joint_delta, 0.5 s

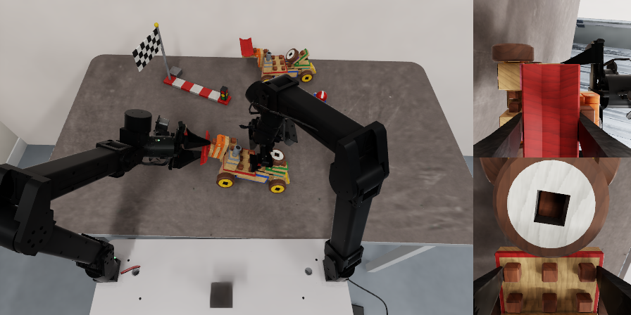R joints 30 108 92 -74 -17 121, 284 -85 131, -17 25 -95, -98 1 18, 77. L joints -21 83 42 9 52 -65, 289 51 172, 20 -92 -35, 15 -32 94, 43. Camera -142 -32 836, 52 -1 -86, 0 -100 1

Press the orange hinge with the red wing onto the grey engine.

R509499509529449499459 L479507496517504485457
